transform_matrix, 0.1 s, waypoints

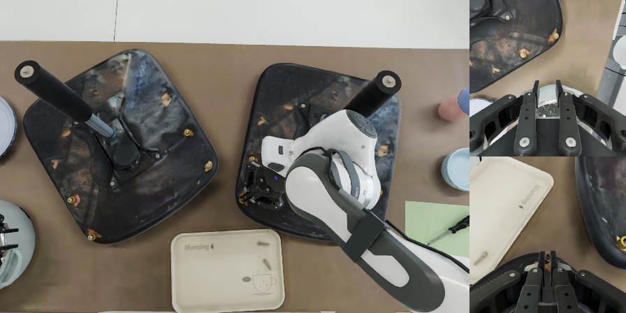R 465 -26 115, -36 54 -76, 83 55 -1, 9. L 377 439 273, 0 -1 -100, -100 -7 0, 26. Camera 450 15 874, 15 -1 -99, 1 -100 1
right matrix: -0.418 0.833 -0.363 0.465 0.637 0.553 0.537 -0.026 0.648 -0.007 -0.762 0.115; gripper: 0.009
left matrix: 0.069 -0.998 0.001 0.377 -0.998 -0.069 -0.012 0.439 0.012 0.000 -1.000 0.273; gripper: 0.026

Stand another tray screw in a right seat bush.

right matrix: -0.420 0.831 -0.366 0.464 0.635 0.557 0.535 -0.025 0.648 -0.007 -0.761 0.109; gripper: 0.000
left matrix: 0.064 -0.998 -0.006 0.378 -0.998 -0.064 -0.017 0.440 0.016 0.007 -1.000 0.273
